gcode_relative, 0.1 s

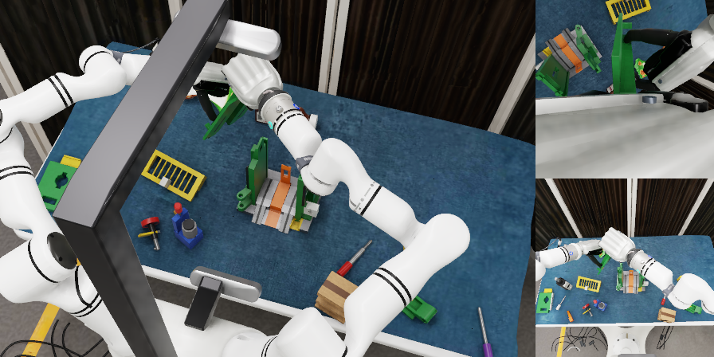R 472 58 413, 22 25 -94, 48 81 33, 30, tips -14 78 139, -26 124 139, -27 81 80, -45 84 77, -63 89 72. L 476 105 310, -42 -51 -75, 87 -45 -18, 38, tips 12 74 141, 25 129 140, 30 85 81, 49 88 78, 67 93 74. Camera -295 -242 1502, 47 16 -87, 31 -95 0

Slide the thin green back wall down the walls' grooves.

T1 G91 G1 X0.3 Y0.9 Z-2.9 A0.0 B0.0 C0.0 S31.8
T2 G91 G1 X0.0 Y0.0 Z0.0 A0.0 B0.0 C0.0 S16.4
